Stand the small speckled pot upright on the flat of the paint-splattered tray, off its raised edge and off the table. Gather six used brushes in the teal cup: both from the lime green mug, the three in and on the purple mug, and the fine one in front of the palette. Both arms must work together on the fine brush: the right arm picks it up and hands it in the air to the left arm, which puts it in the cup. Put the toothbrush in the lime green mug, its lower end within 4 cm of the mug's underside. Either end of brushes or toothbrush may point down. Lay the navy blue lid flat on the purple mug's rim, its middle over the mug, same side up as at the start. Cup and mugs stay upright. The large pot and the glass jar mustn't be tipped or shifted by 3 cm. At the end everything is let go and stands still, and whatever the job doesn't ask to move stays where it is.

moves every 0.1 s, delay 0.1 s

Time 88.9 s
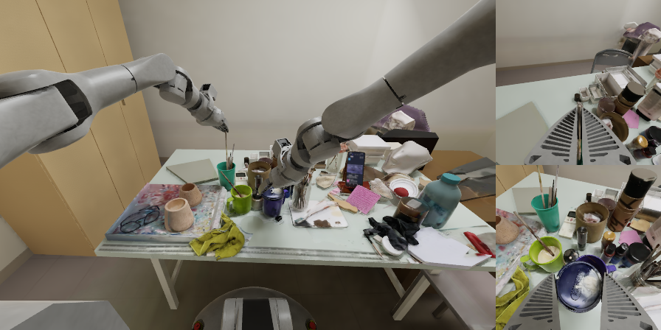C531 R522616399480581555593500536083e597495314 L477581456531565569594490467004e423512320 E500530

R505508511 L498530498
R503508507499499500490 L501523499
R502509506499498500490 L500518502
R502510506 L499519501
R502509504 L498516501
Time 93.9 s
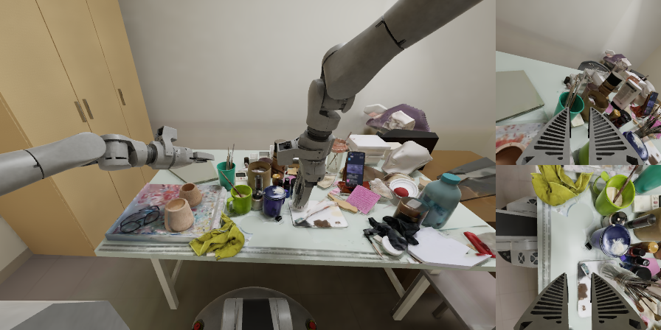C531 R544612378499598517496483598042e586480311 L462599423555543572582453466033e387534286 E500530

R503529509496484491500 L504515486500500493500
R503529510496483491495e485526519 L506516486500500492500
R503529510496483492495e487528517 L508518486500500492500
R497519503497491496500 L505513491500500496500e500513495
R498517503498492496500 L506513493500500496500e501514496
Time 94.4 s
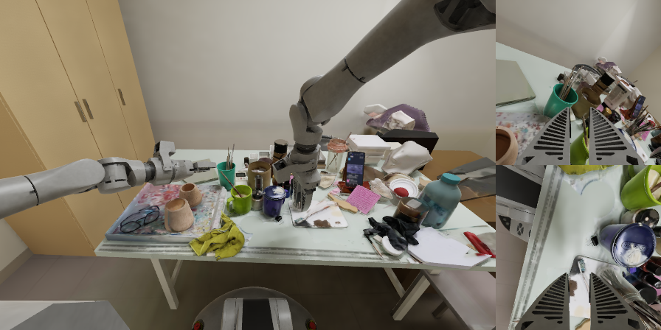C531 R547624383510599513470490595037e578489318 L465603418559535573576444465033e386538283 E500530

R502517506498490495500 L509517491499501496500
R501518505497490495500 L509517491499500496500
R499511502498494498500 L505509496
R499509501499495498500e500511504 L506508496500501497500
R500509503499494498500 L507507496500501497500
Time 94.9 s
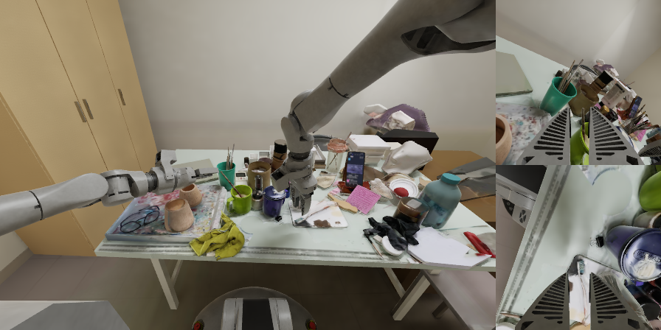C531 R549630386517598513457495590037e574495321 L468608415562532572572440465033e387542282 E500530

R498510502499495498500 L505509496
R497508501499496499500 L505507496500500498500
R498507501498496499500 L505506496
R500506501499496498500 L505506496500500498500
R499507501499496498500 L504505497
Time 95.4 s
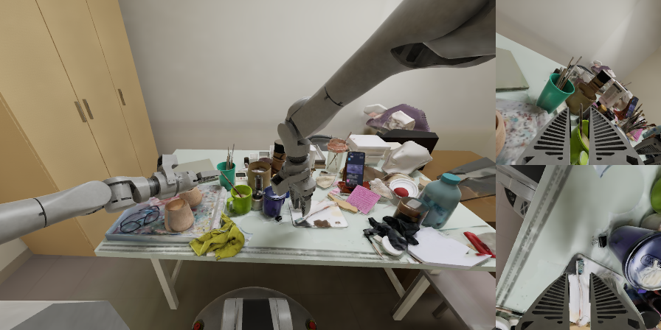C531 R549634388519597513450498587037e573499323 L469610414562530573570438465033e387545282 E500530

R499507501499496499500 L504506497500501498500
R498504500 L503504497e501508498
R498502499 L501503499e501506497
R498501499 L502507497
R498500499 L502505498
